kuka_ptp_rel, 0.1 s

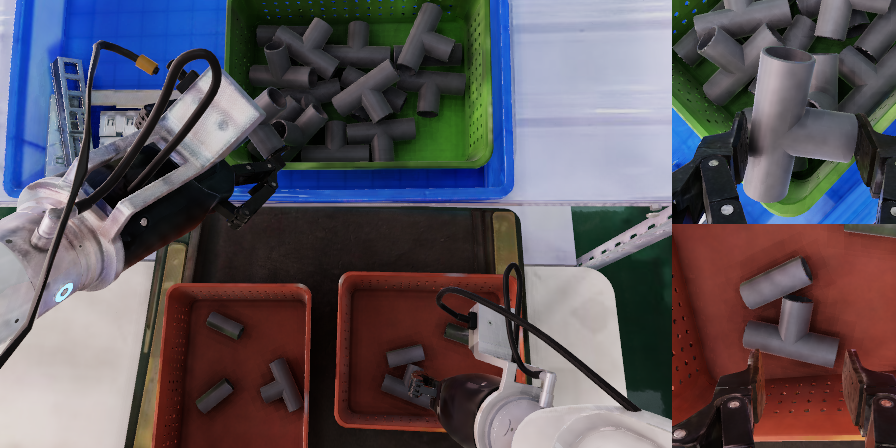R joints 94 -71 -83 73 -108 -70 154, 451 -65 159, 15 19 -97, -13 -97 -21, 37. L joints -110 57 70 -72 110 62 -81, 676 137 412, 65 -29 -70, -63 -72 -29, 52. Camera 455 18 896, 26 8 -96, 6 -100 -6

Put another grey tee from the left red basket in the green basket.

R: PTP_REL {A1 -0.46, A2 -0.01, A3 -0.16, A4 0.21, A5 -0.66, A6 0.43, A7 0.76}
R: GRIP(36.8)
L: PTP_REL {A1 0.22, A2 0.12, A3 -0.03, A4 -0.02, A5 0.40, A6 -0.32, A7 -0.46}
L: GRIP(11.2)
